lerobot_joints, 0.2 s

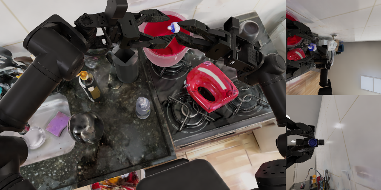R joints -20 -45 8 -89 -165 53 -10, 511 -168 547, 48 82 31, 0 35 -94, 29. L joints -95 30 -81 -85 78 24 -38, 512 -147 558, 0 -95 -31, -100 0 -1, 54. Camera 156 45 1170, 28 -8 -95, -28 -96 0
{"right_j1.pos": -19.7, "right_j2.pos": -44.7, "right_j3.pos": 8.0, "right_j4.pos": -89.4, "right_j5.pos": -165.3, "right_j6.pos": 53.0, "right_j7.pos": -9.5, "right_grip.pos": 31, "left_j1.pos": -95.4, "left_j2.pos": 30.0, "left_j3.pos": -81.0, "left_j4.pos": -84.8, "left_j5.pos": 77.8, "left_j6.pos": 23.9, "left_j7.pos": -38.3, "left_grip.pos": 57}

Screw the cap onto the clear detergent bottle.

{"right_j1.pos": -19.7, "right_j2.pos": -44.7, "right_j3.pos": 8.0, "right_j4.pos": -89.4, "right_j5.pos": -165.3, "right_j6.pos": 53.0, "right_j7.pos": -9.5, "right_grip.pos": 0, "left_j1.pos": -95.2, "left_j2.pos": 29.2, "left_j3.pos": -81.2, "left_j4.pos": -84.2, "left_j5.pos": 77.5, "left_j6.pos": 23.9, "left_j7.pos": -37.9, "left_grip.pos": 55}
